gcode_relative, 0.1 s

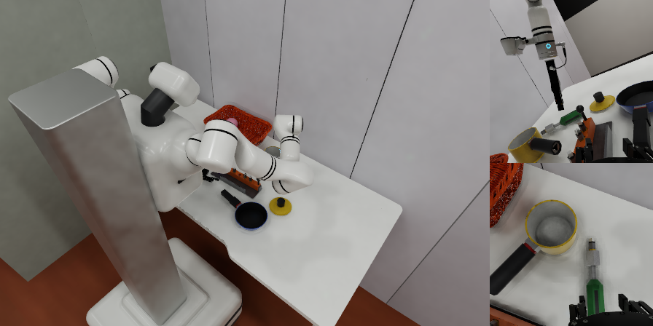R 393 -206 75, 24 11 -97, 41 -91 0, 49. L 225 7 72, 40 -90 -19, -85 -28 -45, 45. Camera -392 -618 1027, 55 43 -72, 62 -79 0

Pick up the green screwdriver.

T1 G91 G1 X0.0 Y0.9 Z0.0 A0.0 B0.0 C0.0 S50.0
T2 G91 G1 X0.0 Y0.0 Z0.0 A0.0 B0.0 C0.0 S46.5
